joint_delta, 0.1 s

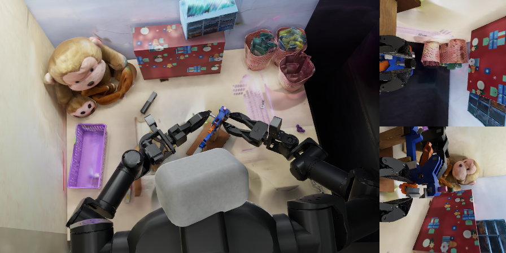R joints -22 -55 66 -81 -54 -32 23, 454 -154 121, 59 78 -19, 78 -62 -9, 31. L joints -17 21 -38 -75 107 29 -18, 469 -78 148, 51 -86 0, 1 1 100, 20. Camera 6 15 1266, 35 -2 -93, -10 -99 -2

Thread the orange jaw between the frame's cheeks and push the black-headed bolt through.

R500500500500500500500499 L499495497513490496475480
